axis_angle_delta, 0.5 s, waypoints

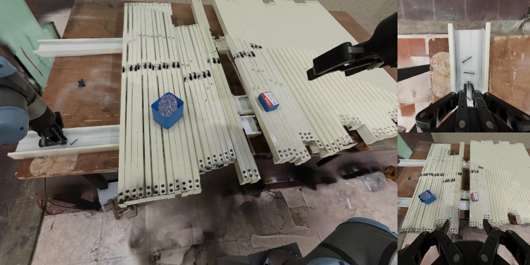R 375 -367 418, 46 -1 -89, 1 -100 2, 87. L 541 321 31, 0 0 -100, 100 -8 0, 13. Camera 131 -21 657, 50 -19 -84, -20 -97 10

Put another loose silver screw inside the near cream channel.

left position: 6.9 -6.7 4.4; rotation: -0.06 0.08 -1.00 1.2; gripper: 2.0
